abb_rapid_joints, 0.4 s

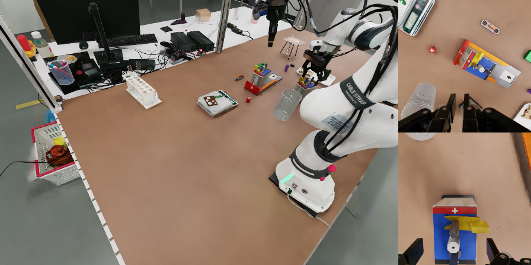R joints 73 19 -11 -118 5 136 -16, 274 -9 122, 0 0 -100, 97 -26 0, 88. L joints -65 -1 36 -117 -15 117 -56, 466 219 312, -6 -23 -97, 58 -80 16, 16. Camera 4 1103 672, 47 -47 -75, -64 -76 8
T_ROB_R: MoveAbsJ [72.6,19.3,-10.8,-118.1,5.2,136.0,-16.2], vmax, fine, tool0;
T_ROB_R: g_MoveTo 88.4;
T_ROB_L: MoveAbsJ [-65.0,-1.4,35.9,-116.9,-15.1,117.3,-56.0], vmax, fine, tool0;
T_ROB_L: g_MoveTo 15.5;

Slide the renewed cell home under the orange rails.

T_ROB_R: MoveAbsJ [71.9,22.5,-9.9,-118.8,6.3,140.2,-16.5], vmax, fine, tool0;
T_ROB_R: g_MoveTo 88.7;
T_ROB_L: g_MoveTo 16.0;
